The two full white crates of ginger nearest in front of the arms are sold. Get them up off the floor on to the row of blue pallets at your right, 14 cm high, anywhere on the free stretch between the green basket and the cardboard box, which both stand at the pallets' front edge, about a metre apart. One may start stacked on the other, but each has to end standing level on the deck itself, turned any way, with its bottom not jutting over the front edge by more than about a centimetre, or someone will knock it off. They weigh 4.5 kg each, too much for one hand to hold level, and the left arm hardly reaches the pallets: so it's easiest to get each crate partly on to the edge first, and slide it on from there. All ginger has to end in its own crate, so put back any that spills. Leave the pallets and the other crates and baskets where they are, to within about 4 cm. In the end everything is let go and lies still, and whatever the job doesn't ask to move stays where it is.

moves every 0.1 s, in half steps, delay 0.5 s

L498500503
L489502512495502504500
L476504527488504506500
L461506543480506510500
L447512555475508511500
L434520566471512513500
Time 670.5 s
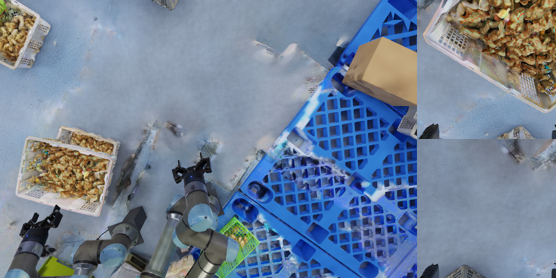C598 R485760196484588545405499468087 L338761143484588544406499466088

L418532574466514512500
L404548581462516512500
L390564583457516508500
L378582582454518506500
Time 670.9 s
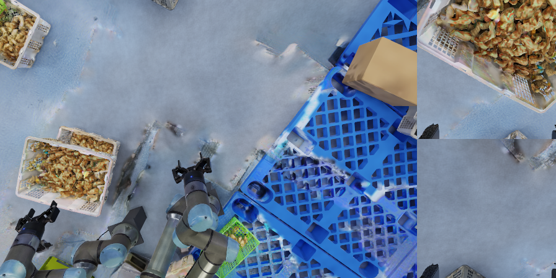C598 R485760196484588545405499468087 L334762148481591537405493469088

L369600577452520502500
L360620569451522499500
L355636555452522495500
L357646539455522490500
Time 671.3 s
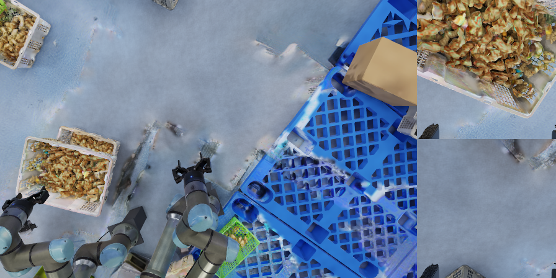C598 R485760196484588545405499468087 L319769162477595518404480481088

L361656524458522486500
L369660510459520485500
L378658497463518483500
L393648486467516484500
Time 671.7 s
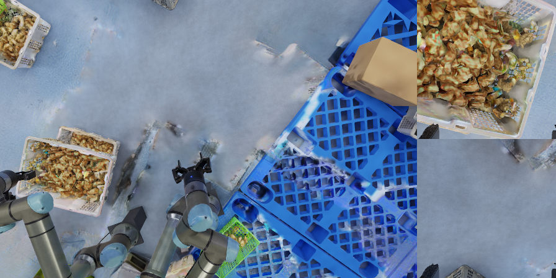C598 R485760196484588545405499468087 L295787175476597492403476500088

L409634478473514483500
L429614475478512486500
L447586478484508488500
L469554485490504493500
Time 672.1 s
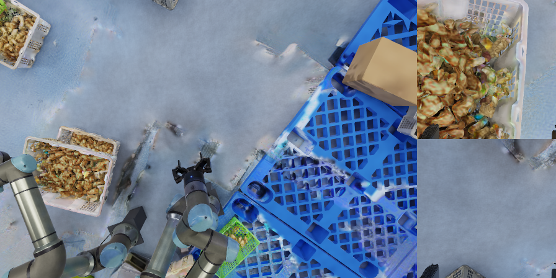C598 R485760196484588545405499468087 L271815180482593470403487518088

L485524494495502496500
L497506498
hold
hold
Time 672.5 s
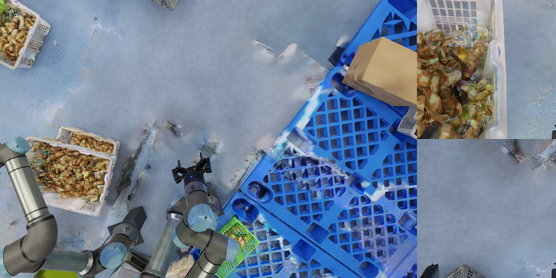C598 R485760196484588545405499468087 L255838176488589456404500528088

hold
R497502500
R489506505496502502500
R479514509492504504500
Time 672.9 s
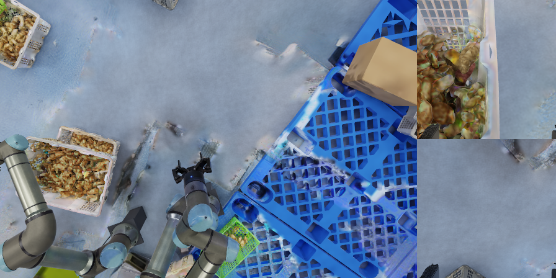C598 R485760196484588545405499468087 L252843175489588453404503529088

R465524514485508507500
R453530517484510505500
R439538520481512506500
R426544520479512505500
R414550519478514503500
R404554516478514499500
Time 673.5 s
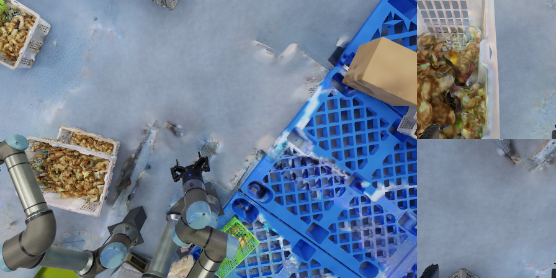C598 R483762196483589543405497470087 L252843175489588453404503529088

R395558512480516497500
R389560506482516494500
R385562498485518494500
R384562492487516491500
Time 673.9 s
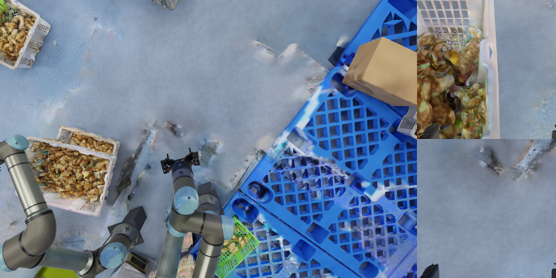C598 R471769200483593533403490478087 L252843175489588453404503529088

R386560486490516490500
R395556480493514490500
R406550476496512492500
R422542478498510493500
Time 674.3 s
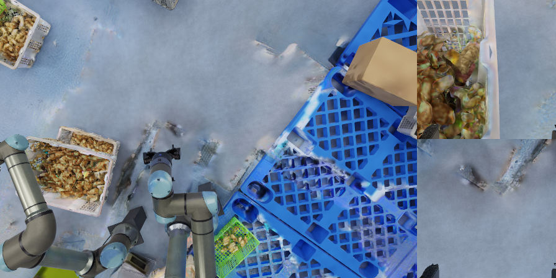C598 R452779201488597522401490489087 L252843175489588453404503529088

R440532481499506494500
R464520488
R484508495
R494502501
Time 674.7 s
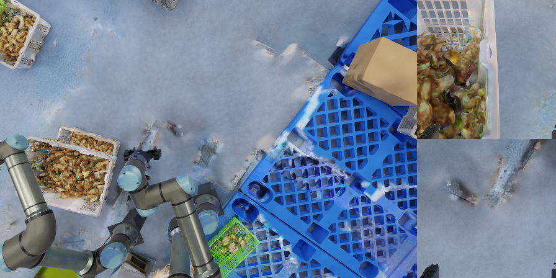C598 R432790199495598517400495500087 L252843175489588453404503529088

hold
hold
hold
hold
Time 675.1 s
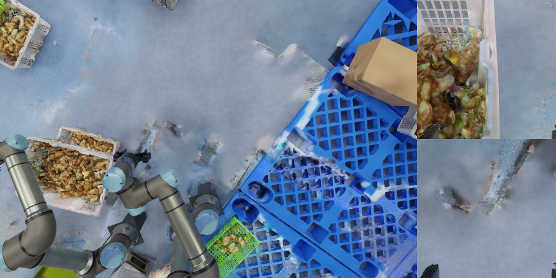C598 R423796195499599516400498503087 L252843175489588453404503529088

R490504497500502500500
R464520488499504502500
R427544474498508503500
R390570454495512504500
R365590431493516502500
R350606407493518502500
R346616385493518502500
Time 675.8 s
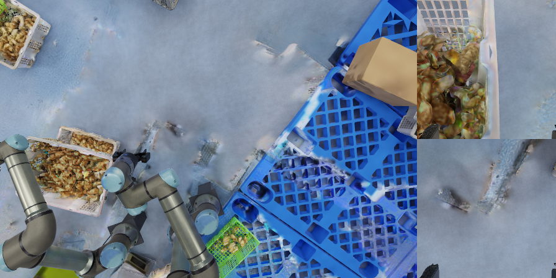C598 R421796195499599516400498504087 L252843175489588453404503529088

R352622367493520502500
R369622354494518501500
R387614353494518501500
R413602365496514499500
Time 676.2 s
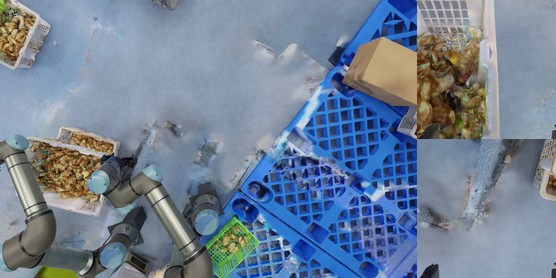C598 R401809186498599514401497512087 L252843175489588453404503529088

R440580392496512499500
R465550430498508499500
R486522468
R497506490
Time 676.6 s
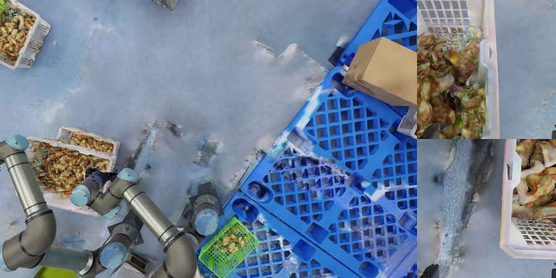C598 R375830162498599510403496524087 L252843175489588453404503529088

hold
hold
hold
R501512496505500496500
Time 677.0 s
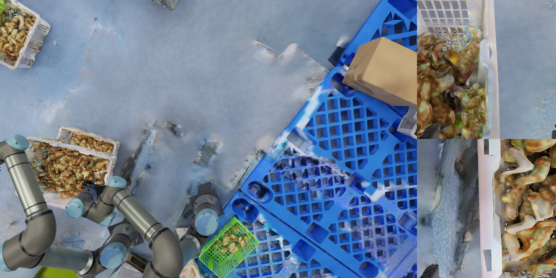C598 R365843145499600508405497530087 L252843175489588453404503529088

R496538485517500490500
R492570470532500484500
R489588457546500481500
R489588450551498485500
R490570453547498490500
R493546465532498496500
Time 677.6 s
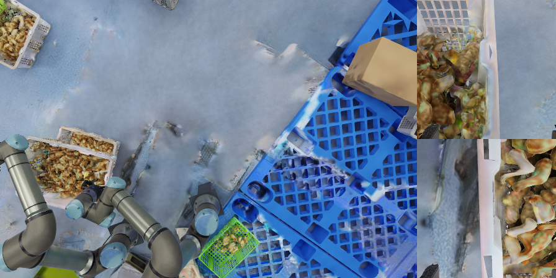C598 R364845144501599510405497531087 L252843175489588453404503529088

R497520483516500499500
R501506496
hold
hold
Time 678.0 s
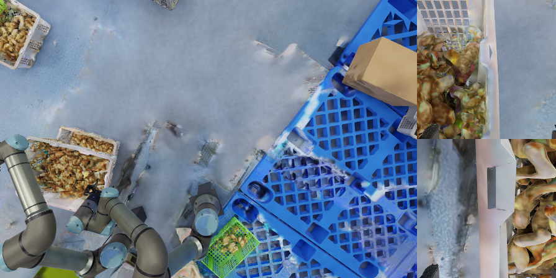C598 R362859136510592537405498530087 L252843175489588453404503529088

hold
L497526488
L490582460
L486632431
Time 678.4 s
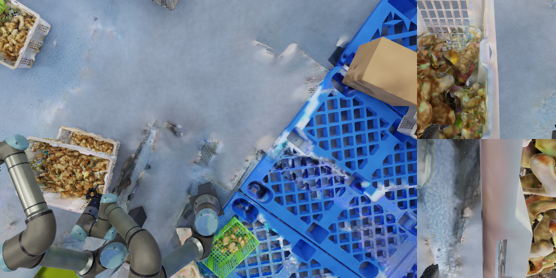C598 R362863133511588546404496529087 L252843175489588453404503529088

L489622430
L497564460
L499518487
hold
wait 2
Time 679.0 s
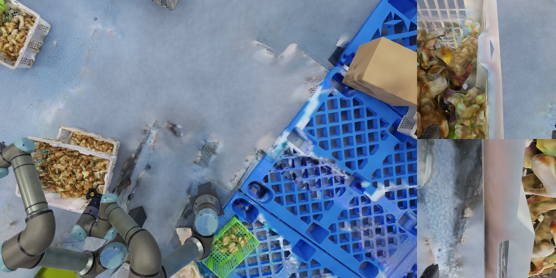C598 R362863133511588546404496529087 L251858167489588453404503529088

hold
R500500500500500500460 L500500500500498500460
R500500500500500500460 L500498500500498500460
R500500500500500500460 L500498500500498500460
R500500500500500500460 L500500500500500500460
R500500500500500500460 L500500500500500500460
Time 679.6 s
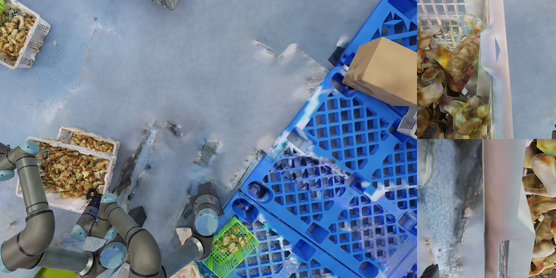C598 R362863133511588546404496529087 L251863164489588453404504529088

R500500500500500500460 L500500500500500500460
R500500500500500500465 L500500500500500500464
R500500500500500500481 L500500500500500500478
R500500500500500500483 L501500498501500498484
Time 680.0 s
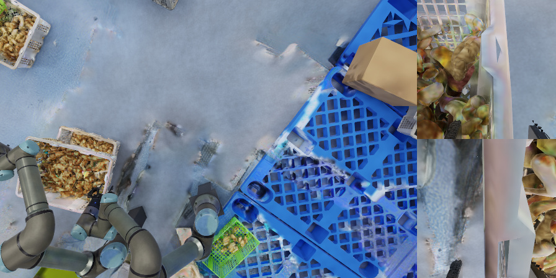C598 R362863133511588546404496529050 L251863164489588453404503528051

R500500500500500500483 L501500498501500498484
R500500500500500500483 L501500498500500500484
hold
hold
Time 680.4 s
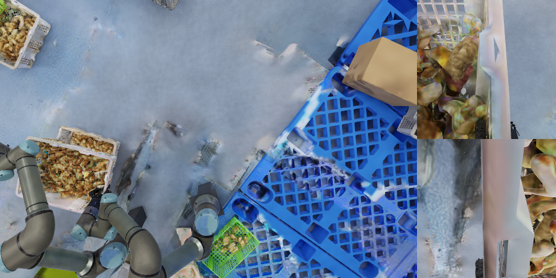C598 R362863133511588546404496529016 L250863164489588453404503529016

hold
hold
hold
hold
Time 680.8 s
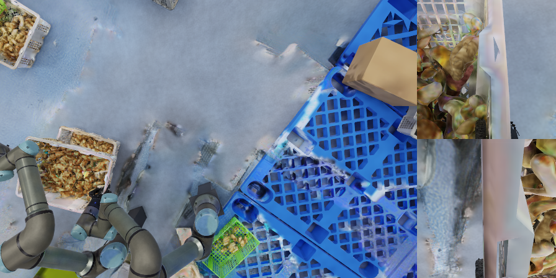C598 R362863133511588546404496529016 L250863164489588454404503529016

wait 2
R500496500 L501496498
R500492500 L501492498
R500486500 L501486498
R499478502 L500478500
R496468502 L498468503
R493460502 L496458505
R493458502 L496454505
R493458502 L496454505
